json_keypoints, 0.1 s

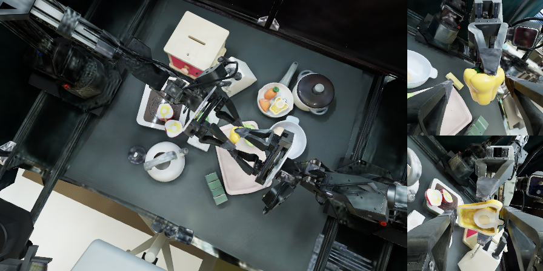R -30 -33 222, 3 100 -9, 60 5 80, 56. L -18 -31 219, -19 -98 -12, -80 8 60, 66. Camera -120 8 721, 14 6 -99, 40 -92 0
{"right": {"points": [-34.3, -152.8, 232.8, -53.1, -35.4, 191.4, -7.2, -31.4, 252.1]}, "left": {"points": [4.7, 86.1, 233.0, -52.2, -27.5, 244.6, 16.8, -34.4, 193.1]}}

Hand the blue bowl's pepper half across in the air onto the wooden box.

{"right": {"points": [-34.1, -152.7, 232.6, -52.0, -35.2, 192.4, -7.7, -31.3, 250.8]}, "left": {"points": [-0.1, 89.1, 246.8, -58.3, -23.5, 260.9, 11.0, -32.5, 210.2]}}
